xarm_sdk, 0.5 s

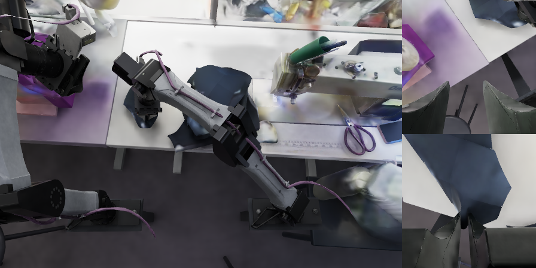R 300 164 72, 17 25 -95, 11 -96 -24, 9. L 298 299 285, 43 -20 -88, -63 -77 -13, 41. Camera -26 -10 818, 33 -1 -94, -1 -100 0
right.set_servo_cartesian([300.2, 163.7, 71.8, -165.9, -10.8, 3.9])
right.set_gripper_position(86)
left.set_servo_cartesian([298.3, 298.5, 284.6, -171.5, -27.3, -43.1])
left.set_gripper_position(400)

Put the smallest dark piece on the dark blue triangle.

right.set_servo_cartesian([301.0, 165.4, 82.4, -165.0, -11.8, 3.7])
right.set_gripper_position(0)
left.set_servo_cartesian([298.3, 298.5, 284.5, -171.4, -27.2, -43.2])
left.set_gripper_position(412)
